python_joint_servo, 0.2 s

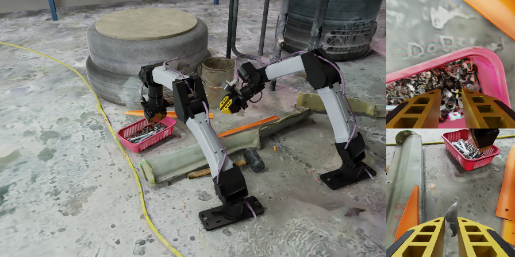R joints 18 126 94 -29 -57 -55, 428 55 103, -1 88 -48, 100 0 -2, 13. L joints 10 146 139 -72 0 1, 526 320 56, 18 3 -98, 14 -99 0, 24. Camera -586 593 788, 77 -31 -56, -37 -93 0
right.servo_j([0.311, 2.207, 1.638, -0.498, -0.990, -0.966])
right.gripper.move(0.013)
left.servo_j([0.173, 2.551, 2.423, -1.255, 0.003, 0.025])
left.gripper.move(0.024)

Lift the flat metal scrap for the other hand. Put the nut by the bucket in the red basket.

right.servo_j([0.311, 2.207, 1.644, -0.505, -0.986, -0.963])
right.gripper.move(0.008)
left.servo_j([0.173, 2.498, 2.391, -1.248, 0.008, 0.024])
left.gripper.move(0.023)
